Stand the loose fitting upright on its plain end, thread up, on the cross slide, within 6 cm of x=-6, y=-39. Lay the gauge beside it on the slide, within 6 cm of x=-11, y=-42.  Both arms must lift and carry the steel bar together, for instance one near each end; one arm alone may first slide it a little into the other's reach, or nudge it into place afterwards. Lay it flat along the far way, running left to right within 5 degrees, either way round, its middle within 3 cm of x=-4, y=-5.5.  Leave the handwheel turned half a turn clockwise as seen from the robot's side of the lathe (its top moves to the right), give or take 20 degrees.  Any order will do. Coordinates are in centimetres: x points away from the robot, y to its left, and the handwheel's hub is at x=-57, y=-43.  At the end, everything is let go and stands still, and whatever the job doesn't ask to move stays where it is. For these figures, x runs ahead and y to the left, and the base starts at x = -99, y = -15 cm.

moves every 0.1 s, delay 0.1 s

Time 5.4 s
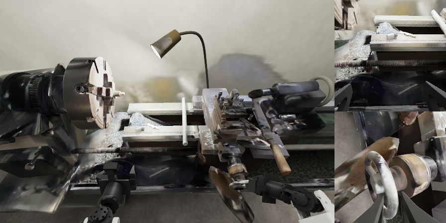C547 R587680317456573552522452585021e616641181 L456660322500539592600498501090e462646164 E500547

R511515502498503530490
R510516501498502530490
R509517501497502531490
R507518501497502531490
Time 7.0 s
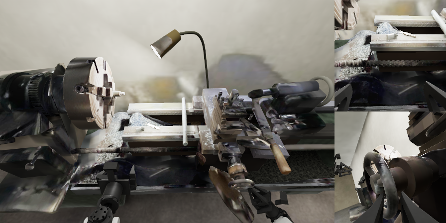C547 R593695318433447553542532585021e595654213 L456660322500539592600498501090e462646164 E500547

R494506500498497499490
R493504500498498498490
R493504500
R494504501
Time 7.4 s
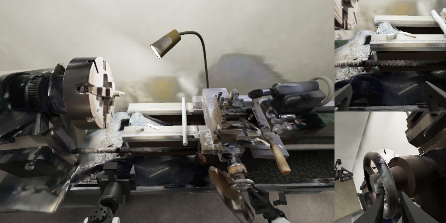C547 R593696318435445553541533585021e598653214 L456660322500539592600498501090e462646164 E500547

R494505501
R493505501
R493504501
R494504501
R494504501
R493504501
R493504501
R493504501
R494503502
R494504501499499499530
R494504501499499499530
R498500500500499501521
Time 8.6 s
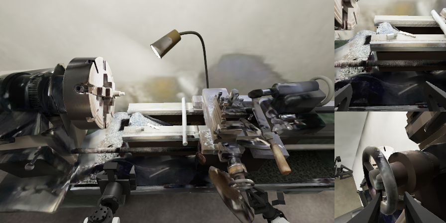C547 R591697318433448553541534585029e598653214 L456660322500539592600498501090e462646164 E500547

R502497501
R503496501
R503497501
R504497501
R510501499501500499500 L500501499500500504472
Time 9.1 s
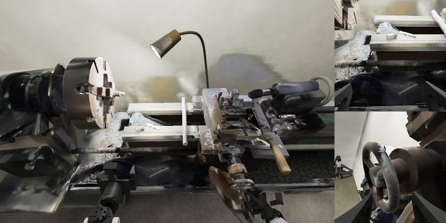C547 R590698318433448553540535585049e599653214 L456660322500539592600498501090e462646163 E500547

R517505496501500497500 L499502497499500509472
R520503488501501485500 L499504495499500514486
R525498483500504477500 L498505493499500517500
R517483474500505473500e562468437 L498507492498500519500
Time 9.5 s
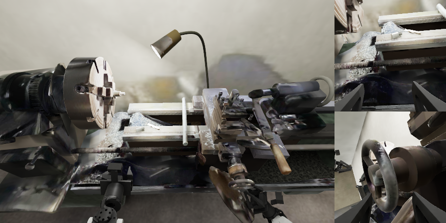C547 R591698317429454553544529585050e608649212 L455661321493539592599513502061e460646163 E500547

R502471472500504470500e567457430 L498507492498500519500
R493458473501504466500e566448427 L498507493498499518500
R490450473502506462500e563440425 L498508492498499518500
R487445469502507458500e559433423 L498508492498500519500
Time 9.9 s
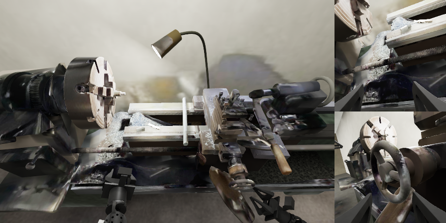C547 R594693311422478559557516581050e625640193 L455663319482537591592539503061e454644161 E500547

R484446466502506457500e554431426 L498508492498500519500
R485449470503505461500e546436436 L497506495498500511500
R480443471504505456500e542433437 L499505495498500511500
R476439470504505451500e538431439 L498505494498499516500
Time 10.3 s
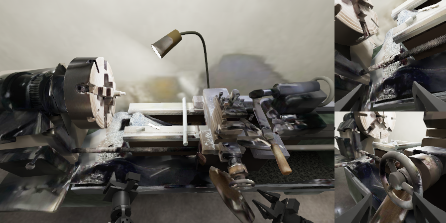C547 R592686306422501563563499578050e635629179 L454665316474534590582558502061e449643160 E500547

R465440475504503447492e533437449 L499507493498500519500
R456442480505500443492e530445463 L498508494498500518500
R436451496505493445492e529467498 L497506494499500519500
R422463512504488450500e525492535 L497506494499500519500
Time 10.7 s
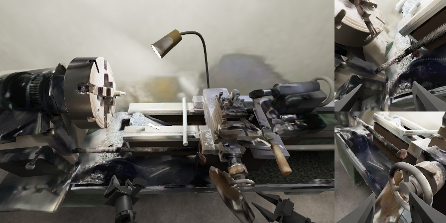C547 R584677301429534562557475578041e641618170 L454667313465529589564576501061e445643160 E500547

R432472522503488465500e516509550 L498506494498500519500e499500500
R449479528502491475500e508518553 L498504497499499511500e508500498
R470485525501494483500e504515542 L500503498
R472489522500494487500e500517541 L500504497499499507500
